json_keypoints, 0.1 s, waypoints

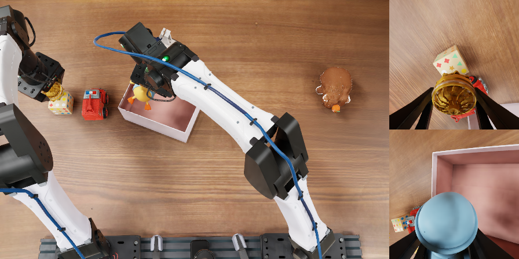R 405 120 142, 36 24 -90, -31 -88 -36, 42. L 391 375 113, 2 0 -100, 88 -48 2, 51. Camera 29 25 884, 31 -1 -95, -1 -100 1
{"right": {"points": [362.0, 91.4, 249.7, 415.3, 147.9, 153.1, 395.7, 93.0, 130.4]}, "left": {"points": [389.2, 375.5, 233.0, 422.2, 358.4, 113.5, 360.2, 392.4, 112.5]}}

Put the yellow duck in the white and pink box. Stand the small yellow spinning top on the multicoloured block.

{"right": {"points": [356.8, 96.0, 251.4, 404.6, 133.3, 147.4, 398.5, 115.7, 140.1]}, "left": {"points": [389.4, 382.5, 223.0, 404.1, 376.3, 103.1, 378.4, 390.4, 102.9]}}
